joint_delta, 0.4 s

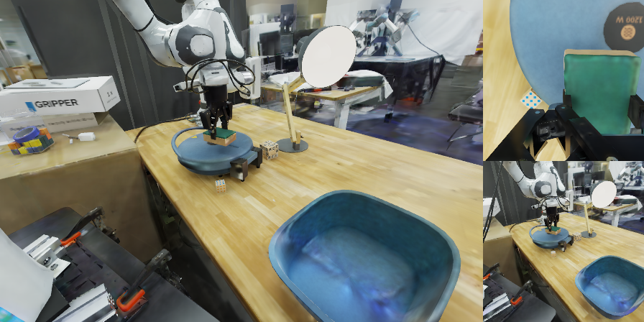R joints 22 26 -19 -118 15 142 82, 589 36 157, 0 3 -100, 100 0 0, 56. Camera 65 -417 423, 72 51 -48, 55 -84 -6

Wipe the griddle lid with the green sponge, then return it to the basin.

R509523492525486495530484
